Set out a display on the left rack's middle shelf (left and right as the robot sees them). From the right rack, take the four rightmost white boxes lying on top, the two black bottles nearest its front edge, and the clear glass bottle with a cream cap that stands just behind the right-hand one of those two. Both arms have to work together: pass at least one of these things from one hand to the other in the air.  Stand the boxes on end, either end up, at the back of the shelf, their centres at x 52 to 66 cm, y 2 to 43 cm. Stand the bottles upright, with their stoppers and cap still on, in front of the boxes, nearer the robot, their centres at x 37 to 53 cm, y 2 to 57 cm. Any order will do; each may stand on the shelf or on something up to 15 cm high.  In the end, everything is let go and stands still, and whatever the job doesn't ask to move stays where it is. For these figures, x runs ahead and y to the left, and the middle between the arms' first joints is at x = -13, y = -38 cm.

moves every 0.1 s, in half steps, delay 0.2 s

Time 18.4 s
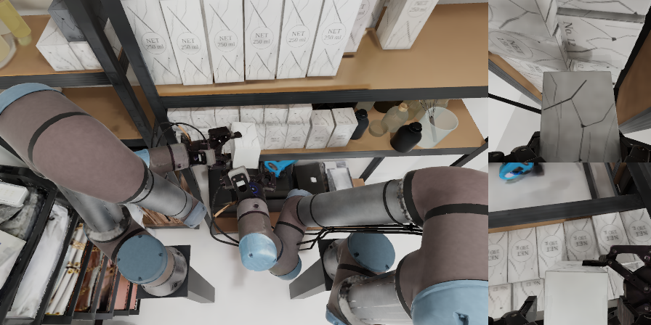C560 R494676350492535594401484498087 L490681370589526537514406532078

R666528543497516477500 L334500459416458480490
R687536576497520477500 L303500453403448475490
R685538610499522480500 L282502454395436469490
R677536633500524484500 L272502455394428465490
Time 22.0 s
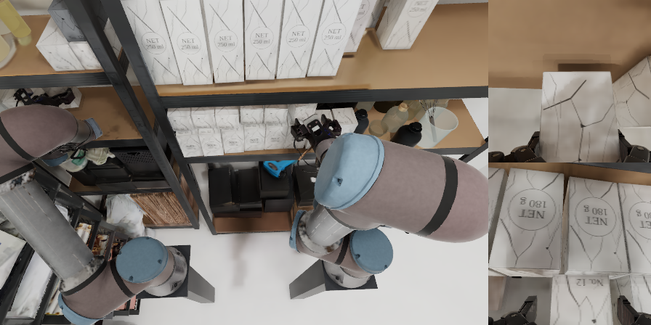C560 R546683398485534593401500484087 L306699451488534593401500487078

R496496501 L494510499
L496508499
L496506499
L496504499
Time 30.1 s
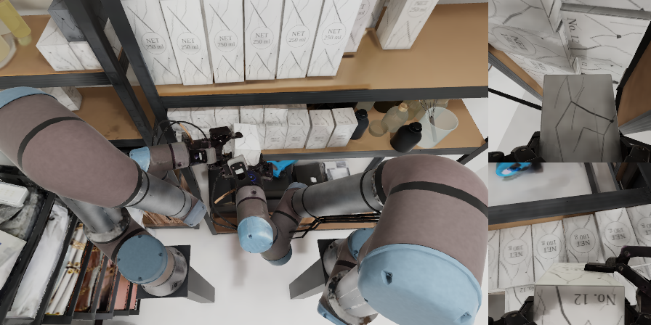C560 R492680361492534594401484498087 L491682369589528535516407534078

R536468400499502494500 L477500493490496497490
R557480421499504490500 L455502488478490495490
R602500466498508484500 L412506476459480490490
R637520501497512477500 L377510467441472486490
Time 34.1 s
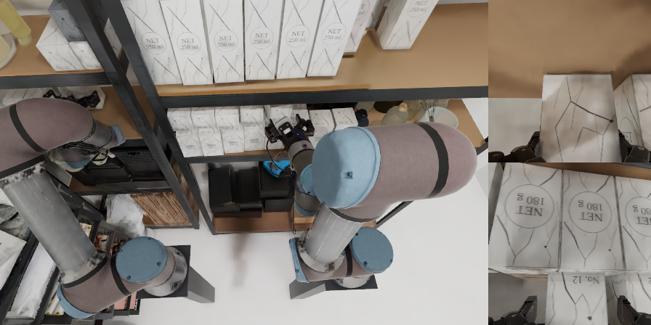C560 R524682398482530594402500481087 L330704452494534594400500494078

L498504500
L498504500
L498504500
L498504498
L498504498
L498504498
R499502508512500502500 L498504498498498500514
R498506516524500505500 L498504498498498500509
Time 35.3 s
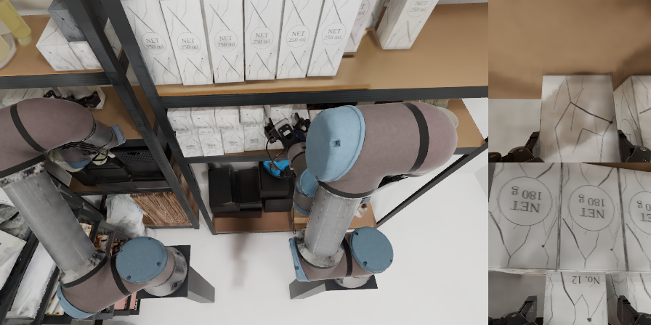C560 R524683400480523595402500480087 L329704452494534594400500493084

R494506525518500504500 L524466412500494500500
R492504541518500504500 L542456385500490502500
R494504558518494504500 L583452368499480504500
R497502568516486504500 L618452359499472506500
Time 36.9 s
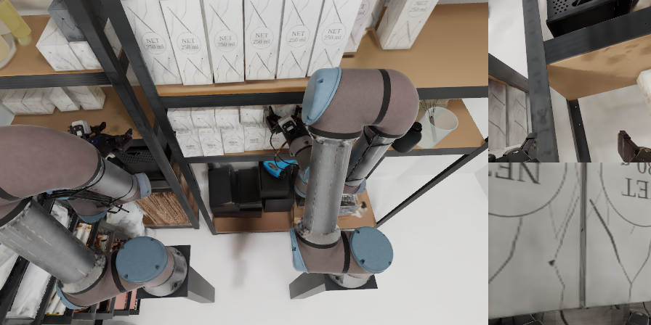C560 R523684415470503595405500470078 L385690395518537591406480526087

R513476461506518503490 L703470374548618575500
R519476448498532500490 L706470383558620575500
R527470405486540498490 L714470400563612567500
R537460366478546497490 L720468415565606557500
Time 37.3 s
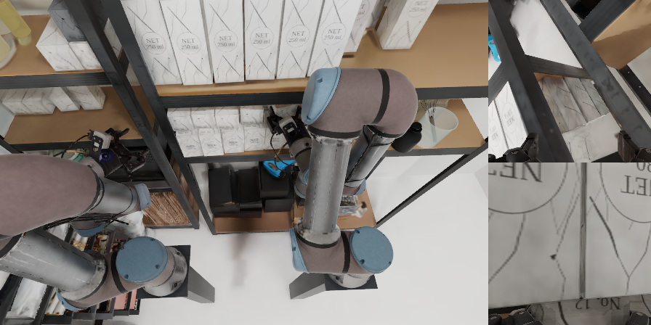C560 R524683413473500596404500473078 L408686380548536580437451560087

R534456327474542496490 L723468432564596547500
R528456298472536498490 L726468442563588539500
R499466284476524499490 L722470454561578529500
R472474280478512499490 L717470461558572522500
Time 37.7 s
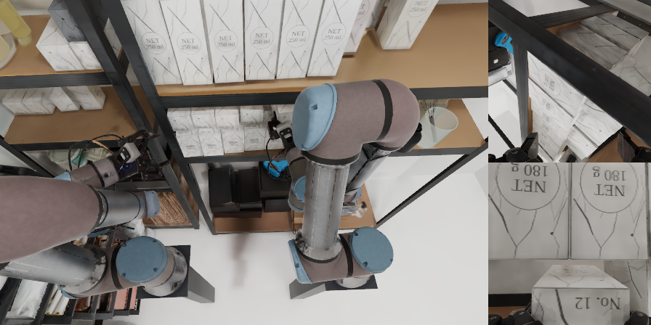C560 R527678400490508599401500490078 L434683369571533562481424562087

R439488298479502503490 L696474470550560515500
R412498318479496505490 L675476478543552510500
R376512360478494513490 L637480485533538507500
R345522396475496519490 L607484488526528504500
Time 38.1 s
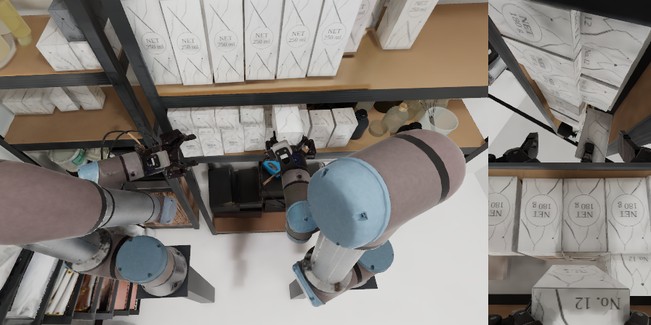C560 R524675375497518598400499497078 L460679365585529545507410544087

R339524439477498521490 L572490492516518502500
R343526468479502521490 L547494494510512501500
R372522489483502518490 L527496498506506501500
R401518499486502514490 L514498500
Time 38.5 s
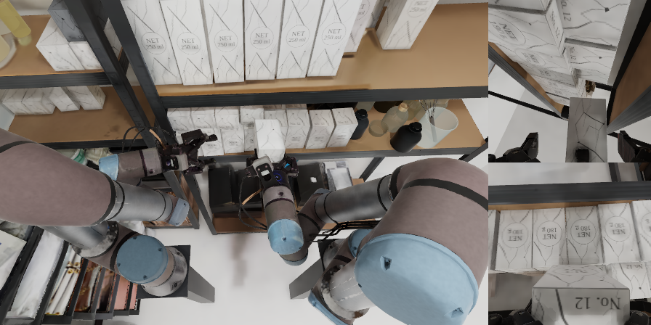C560 R508678362493528596400492495078 L474677363590526536514406532087

R433512501490502511490 L508498501
R455508502493502507490 L504498501
R474504500
R486502500
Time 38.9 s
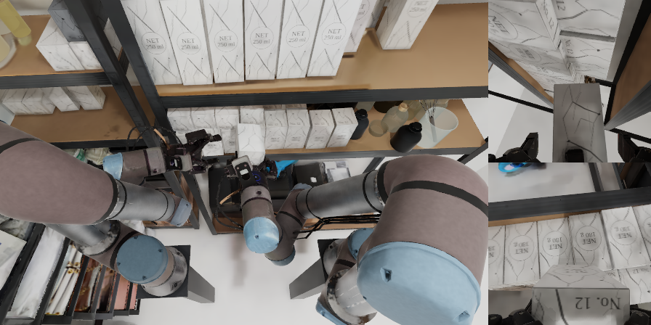C560 R495680362492533594401485497078 L476677363590525535515406530087

R494500499
hold
hold
hold
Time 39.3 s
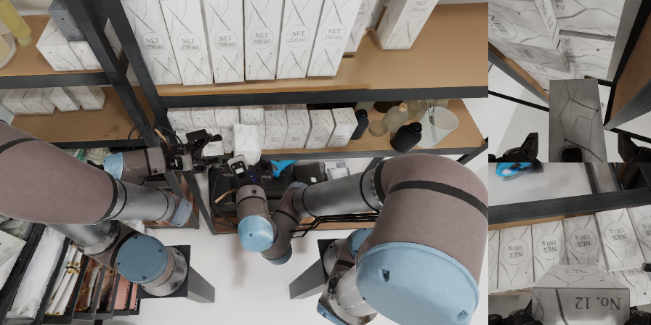C560 R492681362492535593401484498078 L477677363590525535515406530087

L524506505496500499500
L545512510492498501500
L566518517490498501500
L578522521490498501500
L576522523494498501500
L569520524
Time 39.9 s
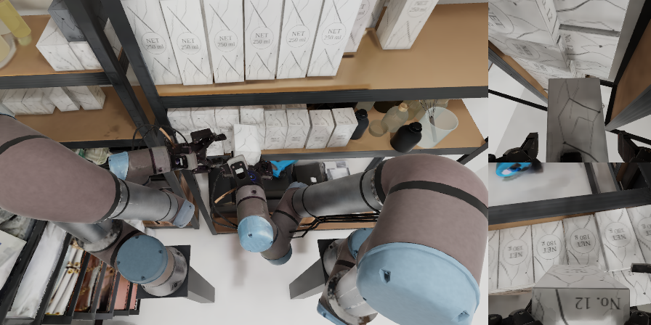C560 R492681362492535593401484498078 L481678364590526535515406532087

L554516518
L539512513
L525510509500500500473
L515506506500500500473
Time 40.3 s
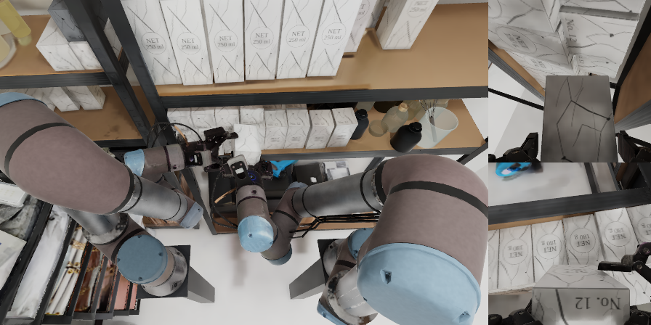C560 R492680362492534594401484498078 L489680367590527535515407533087

L508504503500500500473
L502502500
R498500500500500500514 L500502500500500500482
R498500500500500500509 L500502500500500500482
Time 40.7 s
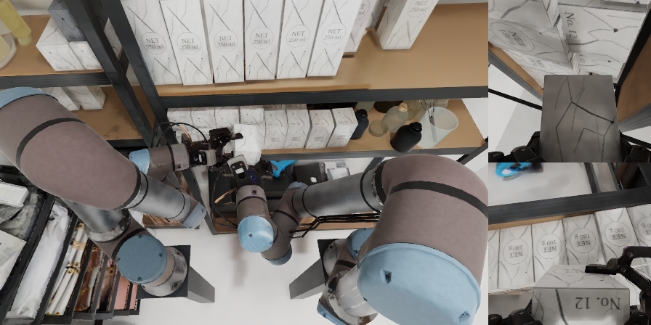C560 R493680362492534594401484498078 L491681368590527535515407533078

R498500498500500500509 L500502500500500500482
R498500498500500500509
R502490472500500500505
R503480446
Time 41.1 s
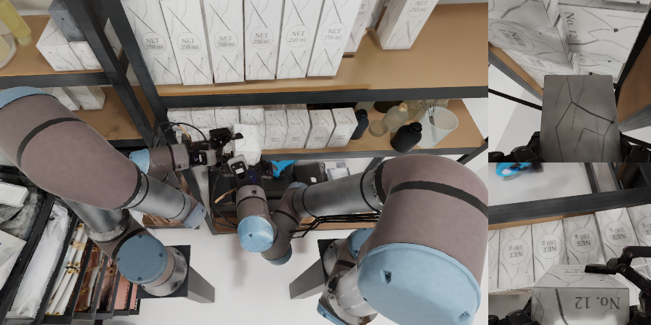C560 R492680362492534594401484498084 L491681368590527535515407533078

R510468411
R516460385
R538470398499502494500 L475502492488496498490
R562482420499504490500 L451504487476490495490
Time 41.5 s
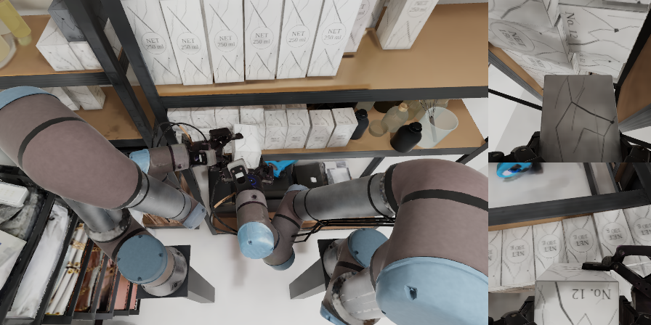C560 R493678356492534594401484498087 L492681368590527535515407533078

R594502464498508482500 L404506477453478488490
R619520500497512477500 L365508469436468483490
R619534559501516476500 L321510463416454476490
R615542607505520476500 L290512459403444471490
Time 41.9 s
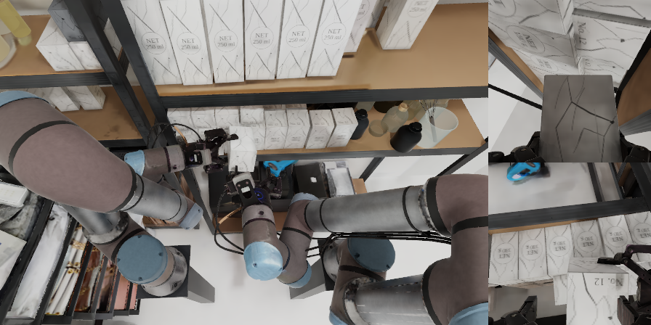C560 R499676346495535594401487499087 L486681366589528536512410542078

R588546655511520481500 L271514461396434464490
R567546691516520486500 L263514461395428459490
R547544704520520489500 L260514471397420454490
R534540711521518491500 L259514479400414452490
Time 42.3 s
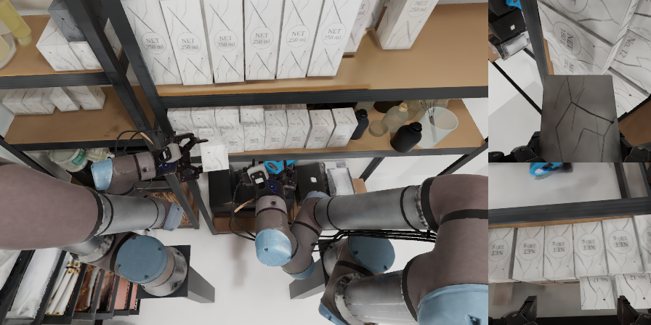C560 R511680357505534594400496507087 L463683363583534543491432572078

R527534687519516493500 L256514495406404447490
R522532664517514492500 L257512509411396443490
R516524633513510494500 L259514534421386441490
R511518609509508495500 L262516556430378440490
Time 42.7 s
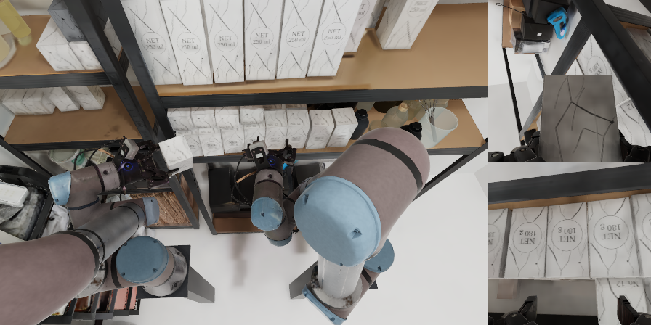C560 R516685381513526596401499514087 L434685361573541555453471583078

R514512589505504497500 L270518584443378444490
R516508577 L276522604452378449490
R527504564 L287520626465394459490
R537502556 L295520641474408470490
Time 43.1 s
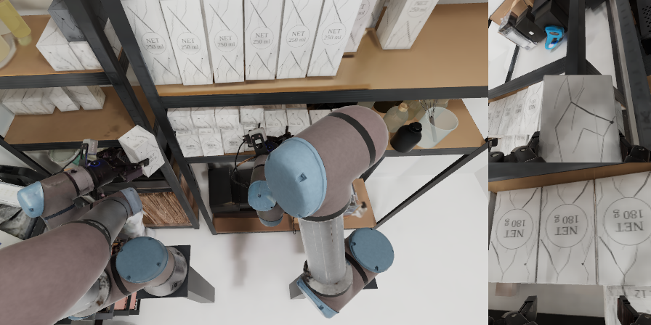C560 R517687395517521596402500517087 L406687367551546572416509554078

R542502548 L311518658486434488490
R542502544 L323518672492456503490
R536502533 L347518689499484520490
R529502526 L367520702504504533490
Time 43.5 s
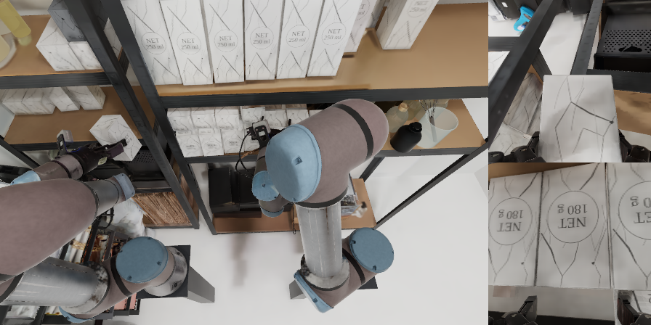C560 R521687402517521596402500518087 L381690383527550582405525516078

R520502517 L408524717509514536490
R513502510 L444530729515518534490
R495502481 L496536732522516527490
R478502455496500501500 L541538732528510520490
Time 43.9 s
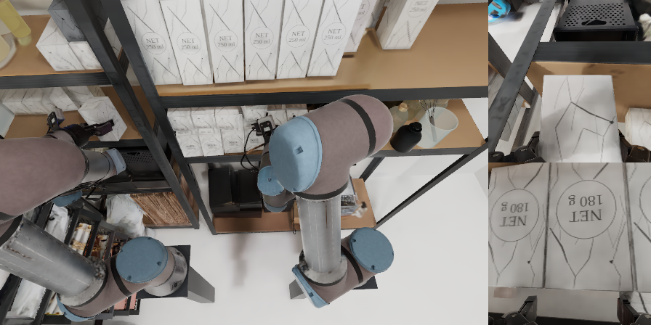C560 R524687406517521596402500518087 L365692407519552583402515513078

R457500430494496501500 L574540712531506512490
R444498411492494503500 L594540695531502506490
R432490436490476501500 L591536662528500504490
R426484466490460501500 L580530634524500501490
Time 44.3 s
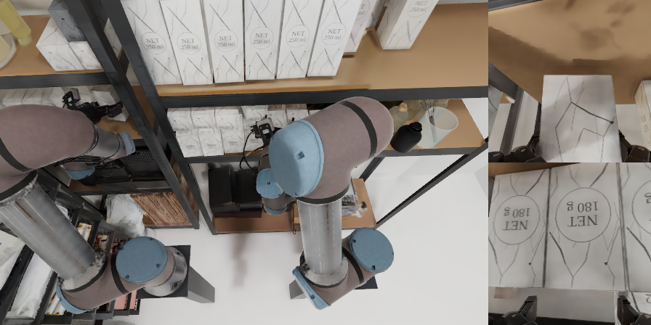C560 R522687402517522596401500517087 L367697434519545587402504519078

R420478497490444501500 L560530595518500500490
R415472519490432499500 L542530564512500502490
R426474522490438499500 L525528538506500501490
R439478520492448499500 L513526522
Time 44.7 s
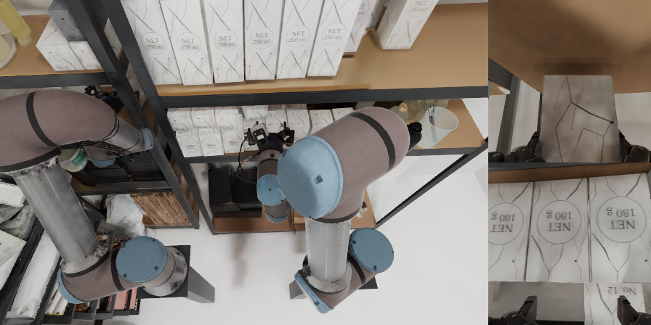C560 R514686397503526596400500503087 L376701451518536591402501520078

R458484512494464499500 L507518511
R473490508496476499500 L503510506
R485494504498486500500 L501504504
R492498501500492500500
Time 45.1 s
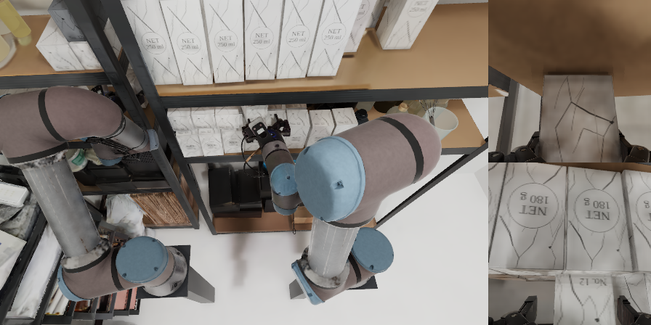C560 R506683399482530594402500481087 L379704454518535592402500520078

R496498499
hold
hold
hold
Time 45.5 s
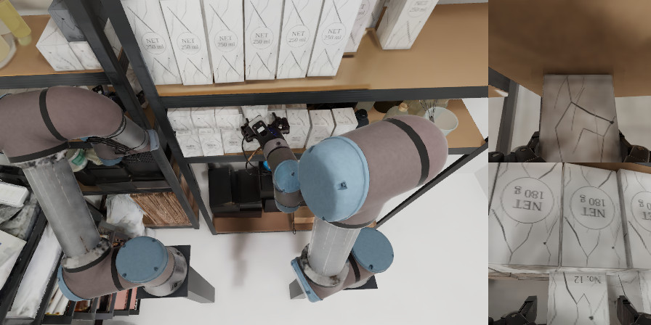C560 R504682400477530593403500476087 L379704455518535592402500519078

hold
R497504510512500504500 L500502498500500500514
R493508519525500506500 L500500498500500500509
R487512537539498509500 L500500498500500500509
